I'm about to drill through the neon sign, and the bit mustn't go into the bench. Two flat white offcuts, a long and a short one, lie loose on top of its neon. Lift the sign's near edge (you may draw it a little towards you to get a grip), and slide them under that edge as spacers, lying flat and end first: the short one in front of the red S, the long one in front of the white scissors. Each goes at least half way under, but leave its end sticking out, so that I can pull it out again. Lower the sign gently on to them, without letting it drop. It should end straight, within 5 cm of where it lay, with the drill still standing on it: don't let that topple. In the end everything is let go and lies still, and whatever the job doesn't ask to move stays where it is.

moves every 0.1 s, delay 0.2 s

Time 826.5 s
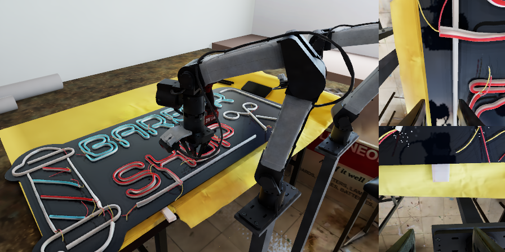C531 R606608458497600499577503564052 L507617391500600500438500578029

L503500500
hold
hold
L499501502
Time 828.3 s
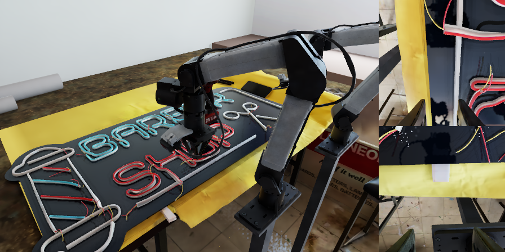C531 R606608458497600499577503564052 L507616391502600500436501577029

done
